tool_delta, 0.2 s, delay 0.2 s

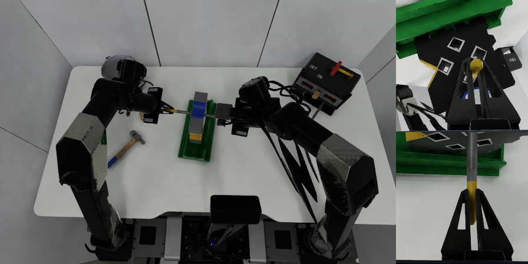R 76 686 338, -53 77 36, 15 -33 93, 10. L -101 691 369, 61 77 18, 15 -34 93, 10. Camera 824, -2 92 39, 100 2 0

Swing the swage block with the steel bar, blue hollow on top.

R492495510500500500490 L508496511500501500490
